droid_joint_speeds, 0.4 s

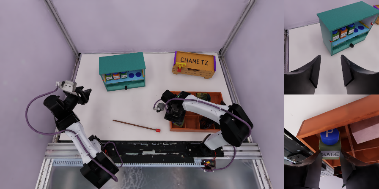R joints 44 87 54 -58 0 -23, 159 -166 64, 0 -1 -100, 93 -38 0, 38. L joints 42 42 33 -2 61 10, 267 350 258, 94 -33 -9, -33 -95 0, 45. Camera -159 29 954, 49 3 -87, 1 -100 -2

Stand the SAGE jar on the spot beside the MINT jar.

[0.09, -0.09, 0.17, 0.27, 0.09, 0.34, 1.00, 0.00, 0.00, 0.00, 0.00, 0.00, 0.00, 0.50]
